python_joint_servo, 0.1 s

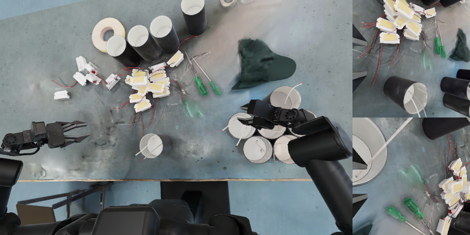R joints 69 -79 -69 -122 -45 29 59, 365 -336 158, 22 61 -76, 94 -34 0, 36. L joints 87 84 114 -132 59 50 -64, 337 269 282, 17 -62 -76, -97 -26 0, 36. Camera 284 -228 909, 12 20 -97, -6 -98 -21
right.servo_j([1.202, -1.386, -1.212, -2.122, -0.785, 0.501, 1.026])
right.gripper.move(0.036)
left.servo_j([1.522, 1.460, 1.984, -2.309, 1.034, 0.876, -1.112])
left.gripper.move(0.036)

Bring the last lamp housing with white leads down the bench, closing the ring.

right.servo_j([1.148, -1.384, -1.306, -2.154, -0.812, 0.617, 1.107])
